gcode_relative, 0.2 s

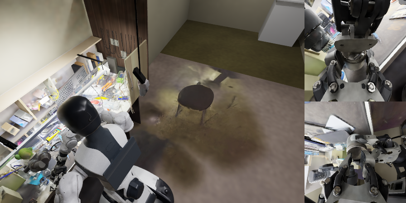R 295 195 88, 21 59 -78, -94 34 0, 23. L 300 208 64, 88 -47 -9, -45 -72 -53, 59. Camera -526 269 1293, 33 -59 -74, -87 -49 0

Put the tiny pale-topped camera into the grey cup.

T1 G91 G1 X-1.9 Y-8.7 Z11.4 A-0.2 B0.1 C-0.1 S22.1
T2 G91 G1 X0.0 Y0.0 Z0.0 A0.0 B0.0 C0.0 S48.3
